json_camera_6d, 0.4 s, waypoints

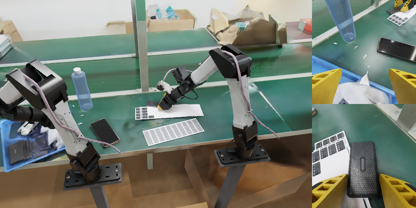R 28 -2 1150, -71 46 53, 29 -50 82, 55. L -414 50 946, 50 8 86, 79 36 -49, 83. Camera 754, 0 -77 -64
{"right": {"position": [0.028, -0.002, 1.150], "rotation": [-0.640, -0.734, -0.227, 0.288, -0.502, 0.815], "gripper": 0.055}, "left": {"position": [-0.414, 0.050, 0.946], "rotation": [0.352, -0.929, -0.114, 0.792, 0.360, -0.493], "gripper": 0.083}}

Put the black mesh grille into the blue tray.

{"right": {"position": [0.027, -0.031, 1.123], "rotation": [-0.647, -0.732, -0.211, 0.289, -0.492, 0.821], "gripper": 0.047}, "left": {"position": [-0.336, 0.042, 0.944], "rotation": [0.421, -0.887, -0.191, 0.693, 0.451, -0.563], "gripper": 0.083}}
